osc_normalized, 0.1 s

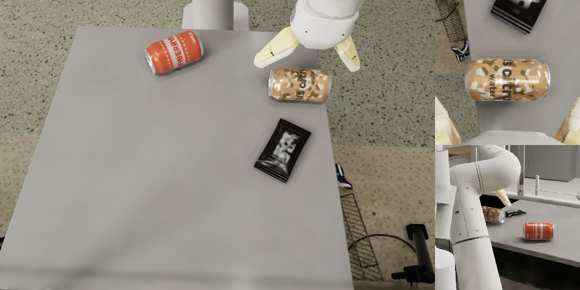R 633 200 76, 1 0 -100, -3 -100 0, 164. Camera 1021 39 523, -45 -1 -89, -2 100 1

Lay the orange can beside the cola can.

[0.006, -0.003, -0.049, -0.002, 0.005, -0.011, -1.00]
